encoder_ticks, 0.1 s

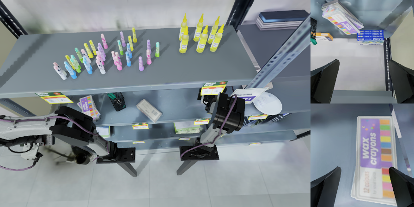R joints -22 92 26 40 -15 -7, 372 -338 58, 90 -9 -42, -10 -99 -1, 86. L joints 91 93 89 -86 27 -89, 102 515 228, 46 1 -89, -2 100 0, 87. Camera -199 15 880, 52 -1 -85, -3 -100 -1
1797,3097,2349,2499,1879,1974,86,3087,3108,3063,1065,2360,1030,87

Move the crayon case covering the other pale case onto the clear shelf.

1782,3116,2379,2519,1874,1975,87,3087,3108,3063,1065,2360,1030,87
